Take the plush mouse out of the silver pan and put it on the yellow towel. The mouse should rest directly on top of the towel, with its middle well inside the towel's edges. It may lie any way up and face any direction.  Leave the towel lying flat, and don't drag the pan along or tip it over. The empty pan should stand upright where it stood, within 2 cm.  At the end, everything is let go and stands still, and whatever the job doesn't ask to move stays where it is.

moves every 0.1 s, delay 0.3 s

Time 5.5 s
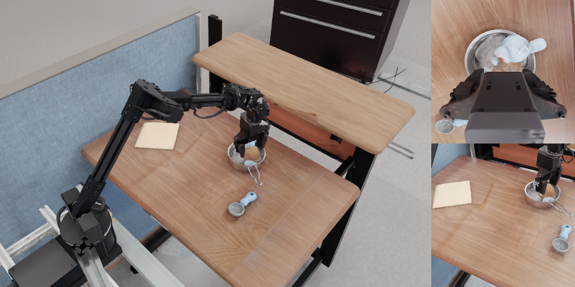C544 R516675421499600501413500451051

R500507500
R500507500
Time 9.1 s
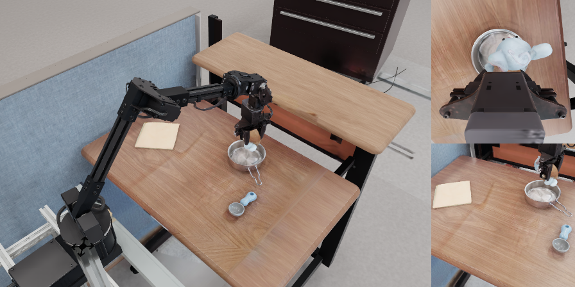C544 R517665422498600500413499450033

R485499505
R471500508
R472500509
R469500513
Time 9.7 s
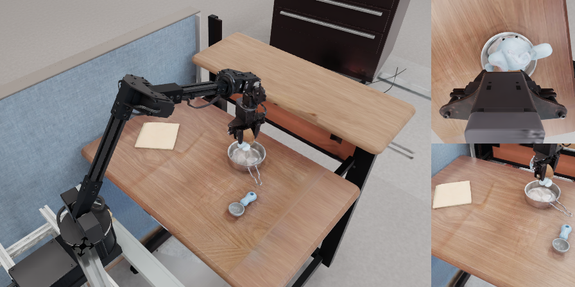C544 R511664422497600500412498453033

R473500511
R474500510
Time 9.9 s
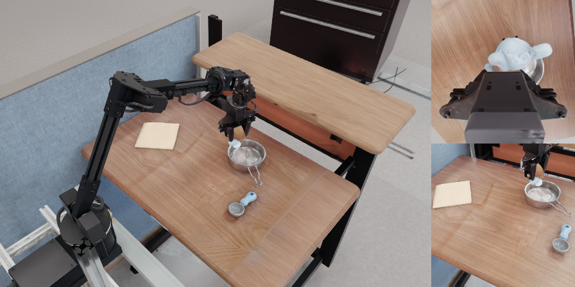C544 R507664423497600500412498453033

R468501511
R462501513
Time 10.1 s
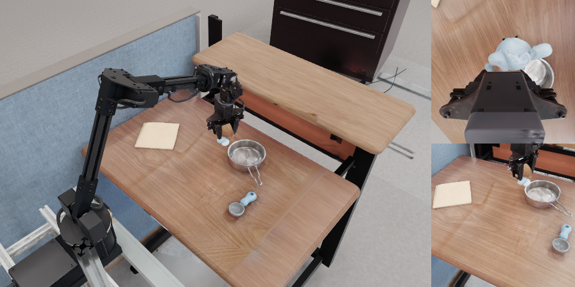C544 R500664425497600500412498453033

R473501511
R473501511
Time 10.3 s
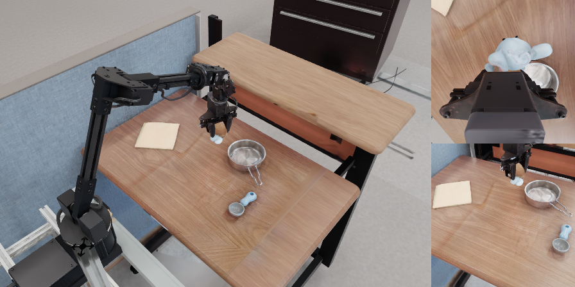C544 R496663427498600500412498453033

R468502511
R462502512
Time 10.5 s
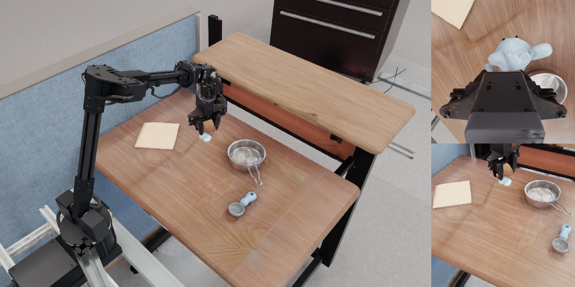C544 R489663429498600499412498453033

R472501510
R472502510
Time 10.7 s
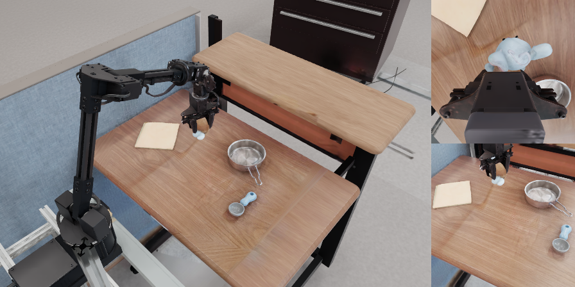C544 R483663431498600499412498453033

R468503511
R462503512
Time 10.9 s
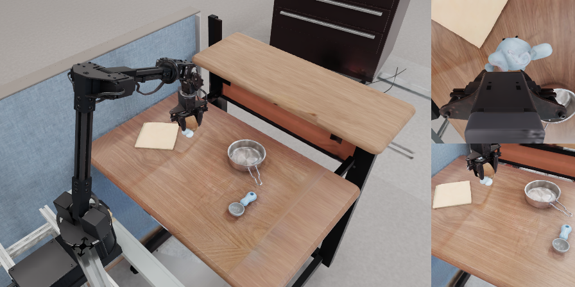C544 R478663432498600499412498453033

R472502509
R475511508
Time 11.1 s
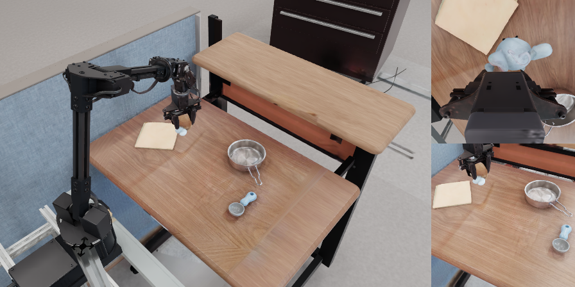C544 R472663434498600499412498453033

R474520508
R474523506
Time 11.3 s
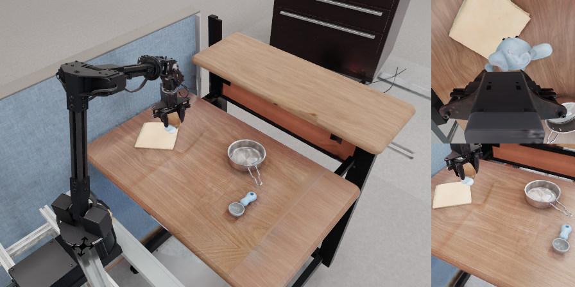C544 R465663436498600499412498453033

R478520504
R487519502498499500500
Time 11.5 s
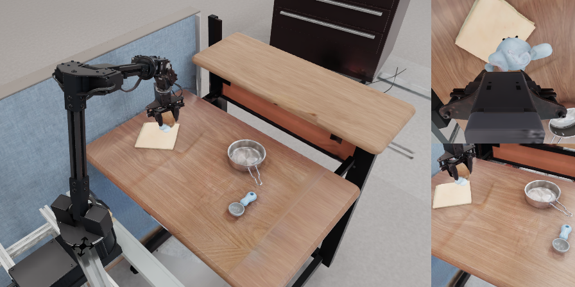C544 R461664438499600501412499453033

R493519501
R496519500
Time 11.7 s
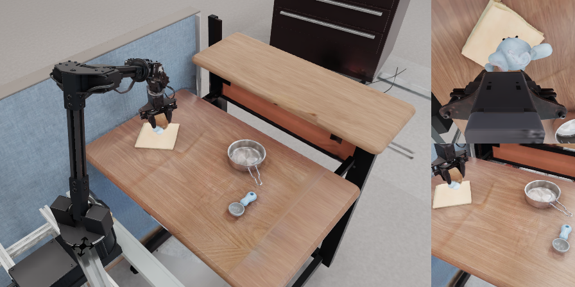C544 R457668439499600501412499452033

R497517499
R497514498
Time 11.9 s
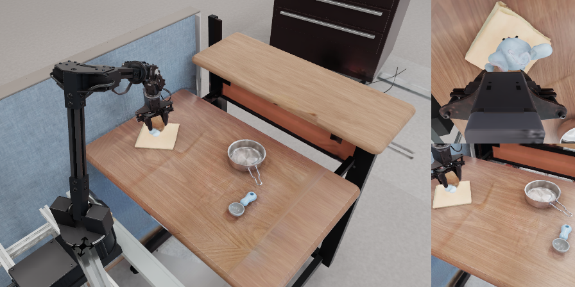C544 R455670440498600501412499452033

R498512498
R497511499
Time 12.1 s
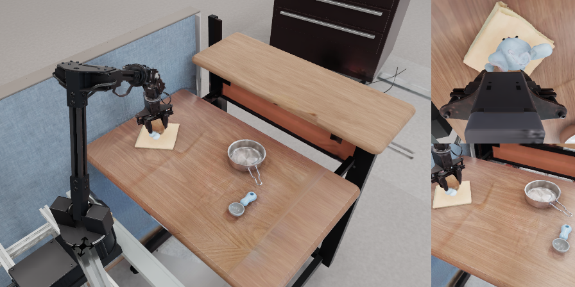C544 R454673440498600500412499452033

R498511499
R497511499
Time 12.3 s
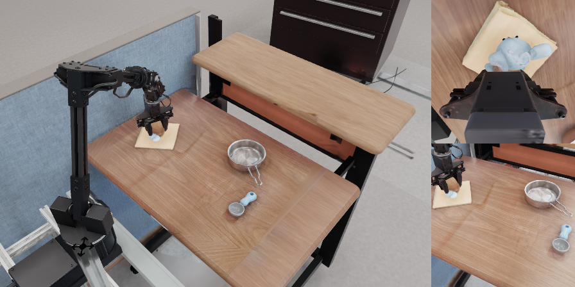C544 R454675440498600500412499452033

R497510499
R498508499
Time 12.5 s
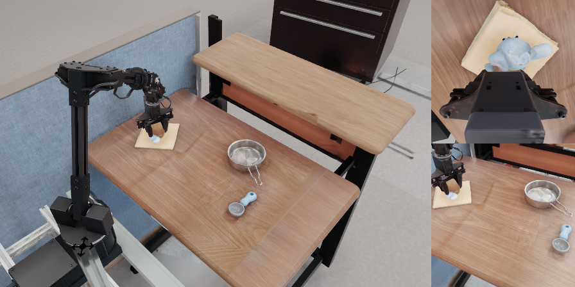C544 R454676440498600500412499453033

R498506499
R497505499
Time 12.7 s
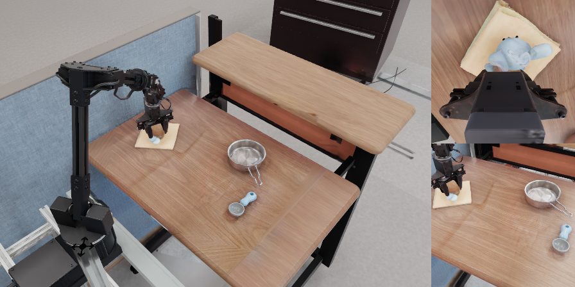C544 R454677440498600500412499452033

R498505498
R498505499
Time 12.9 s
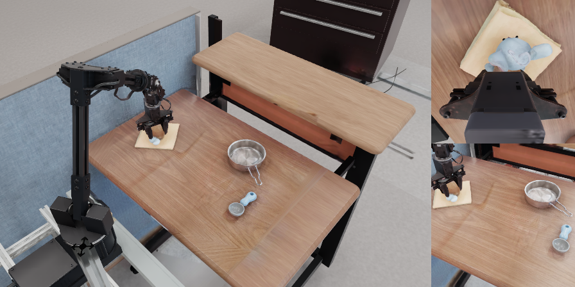C544 R454678440498600500412499452033

R498504499
R499503499
hold
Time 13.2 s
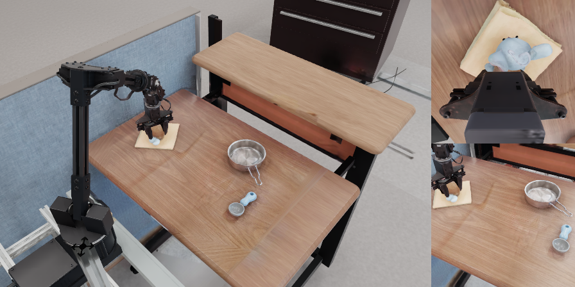C544 R454678440498600500412499452033

hold
hold
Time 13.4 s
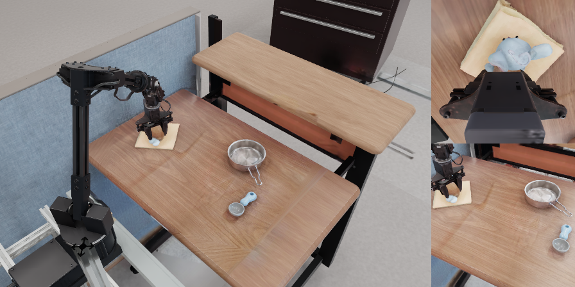C544 R454679440498600500412499452033

hold
R500500499500500500518
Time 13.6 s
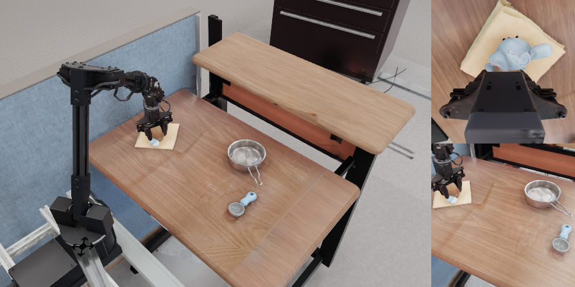C544 R454679440498600500412499452033

R500500500500500500518
R501500500500500500512
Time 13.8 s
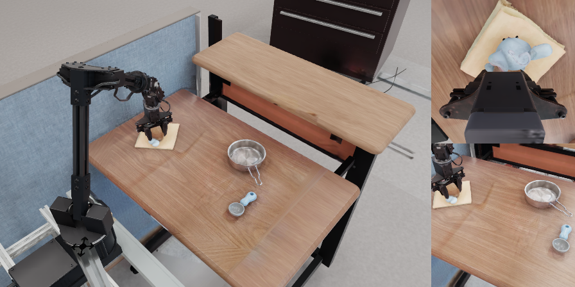C544 R453679440498600500412499452033

hold
hold
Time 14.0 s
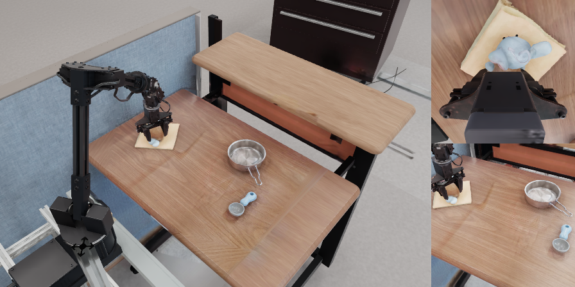C544 R453679440498600500412498452043

hold
hold
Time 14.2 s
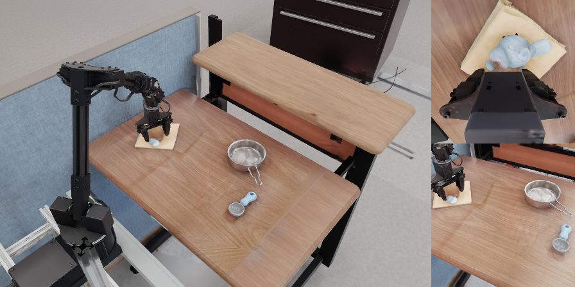C544 R453679440498600500412498452049

R500487500
R500474499
R499462497
R499453496
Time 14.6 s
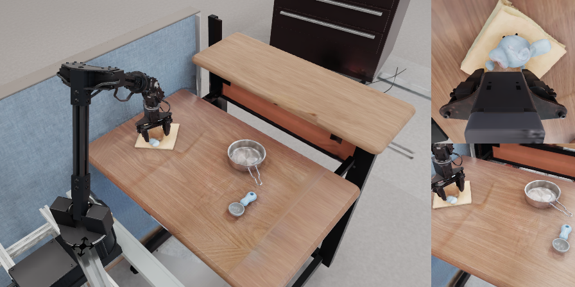C544 R453679440498600500412498452050

R499456495
R499462493
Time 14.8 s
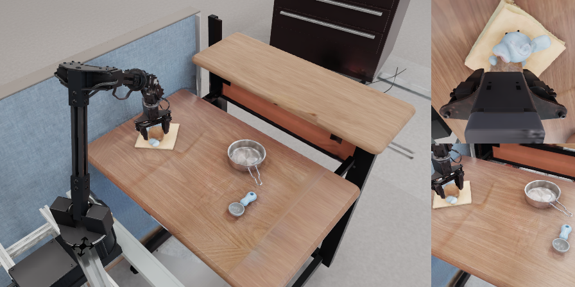C544 R453675439498600498412497452050

R500477495
R501489499
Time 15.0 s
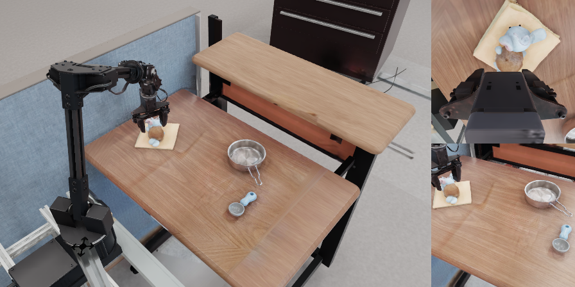C544 R453667437498600498412497452050

R501496500
R501497499
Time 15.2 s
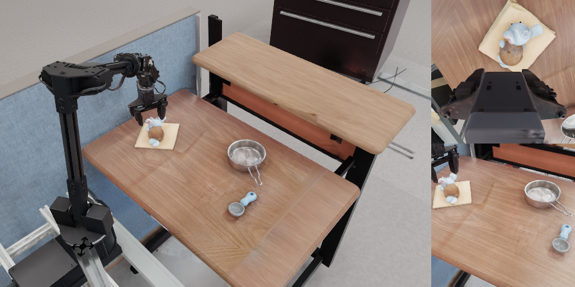C544 R452661436498600499413498452050

R501497499
R501497499
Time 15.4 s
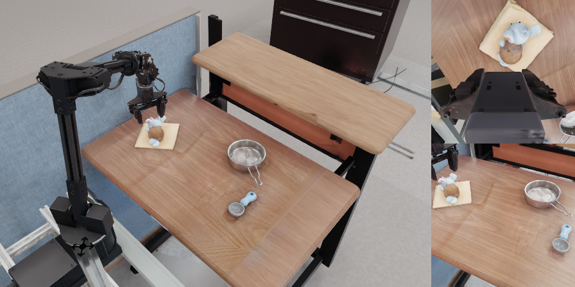C544 R452660436498600500413498452050

R501497500
R501497501
hold
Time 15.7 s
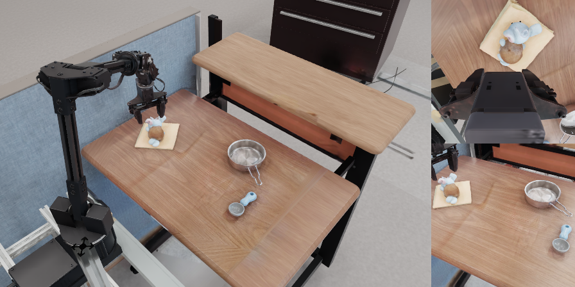C544 R452660436498600499413498452050

hold
hold
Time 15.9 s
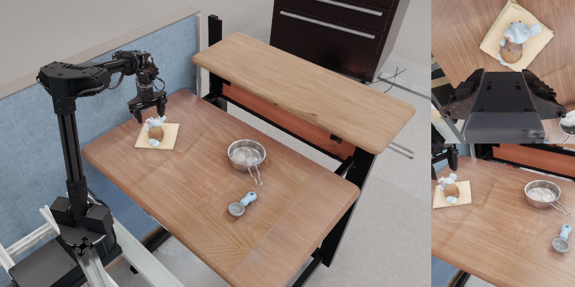C544 R452659436498600499413498451050

hold
hold
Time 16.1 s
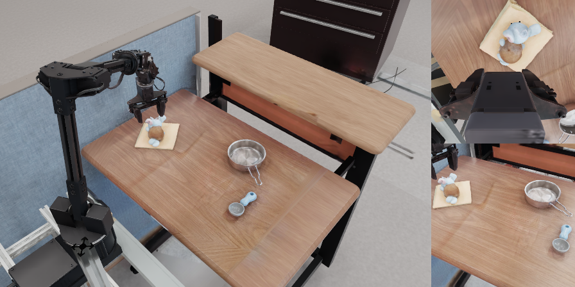C544 R452659436498600499413498451050

hold
hold
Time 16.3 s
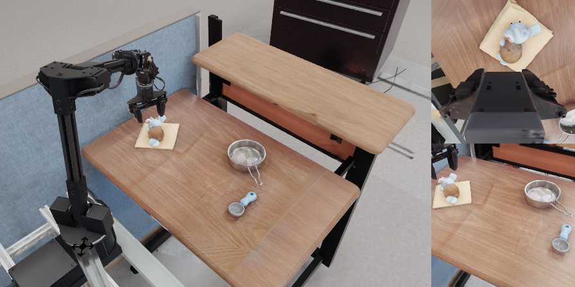C544 R452659436498600499413498451050

hold
hold
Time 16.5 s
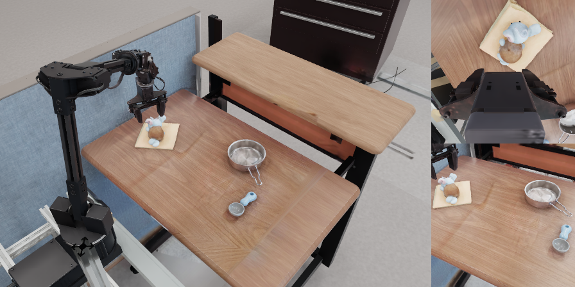C544 R452659436498600499413498451050

hold
hold
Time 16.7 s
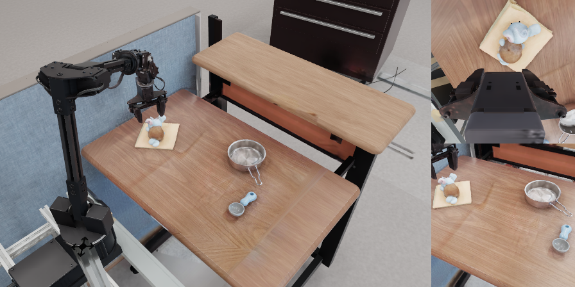C544 R452659436498600499413498451050

hold
hold
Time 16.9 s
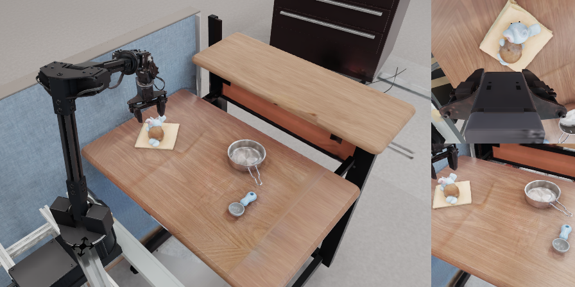C544 R452659436498600499413498451050

hold
hold
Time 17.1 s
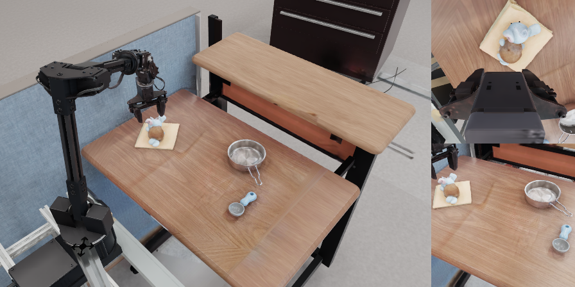C544 R452659436498600499413498451050

done
